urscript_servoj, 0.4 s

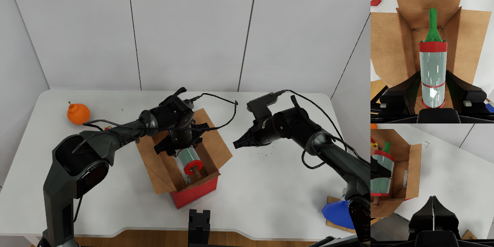R joints 23 79 -58 0 44 -4, 316 -170 211, 41 21 -88, 46 -89 0, 0. L joints -44 110 -87 6 62 -73, 309 24 164, 19 -7 -98, 41 -90 14, 56. Camera -235 9 980, 62 1 -79, 2 -100 0
servoj([0.3968, 1.3859, -1.0106, 0.0048, 0.7726, -0.0734]) # right
rq_move(255) # right
servoj([-0.7600, 1.9272, -1.5248, 0.1052, 1.0853, -1.2794]) # left
rq_move(113) # left

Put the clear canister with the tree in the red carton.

servoj([-0.7608, 1.9429, -1.5566, 0.1409, 1.0976, -1.2894]) # left
rq_move(218) # left
